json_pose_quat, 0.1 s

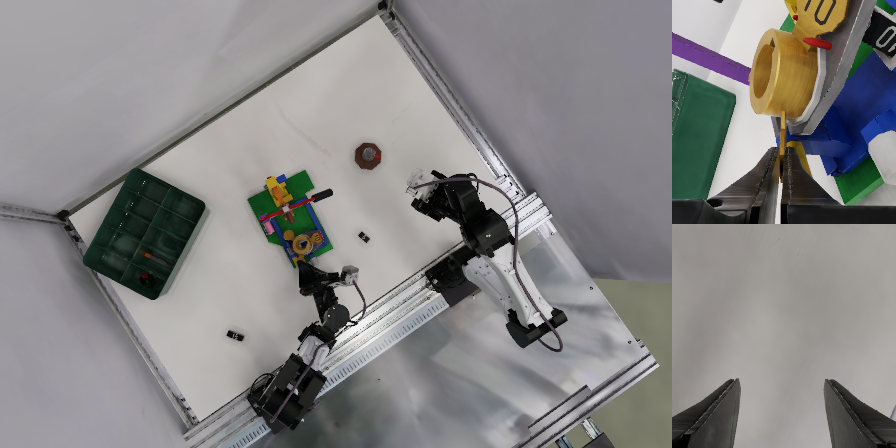R 215 -307 208, 65 11 -75, 39 -90 21, 49. L 250 60 87, 94 -28 -18, -30 -51 -80, 2. Camera 205 -15 1425, 6 -4 -100, -56 -83 0
{"right": {"position": [0.215, -0.307, 0.208], "rotation": [0.025, 0.908, 0.226, 0.353], "gripper": 0.049}, "left": {"position": [0.250, 0.060, 0.087], "rotation": [0.210, -0.624, 0.447, -0.605], "gripper": 0.002}}

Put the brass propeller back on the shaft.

{"right": {"position": [0.238, -0.296, 0.203], "rotation": [0.084, 0.868, 0.335, 0.357], "gripper": 0.054}, "left": {"position": [0.249, 0.062, 0.095], "rotation": [0.213, -0.624, 0.450, -0.602], "gripper": 0.000}}
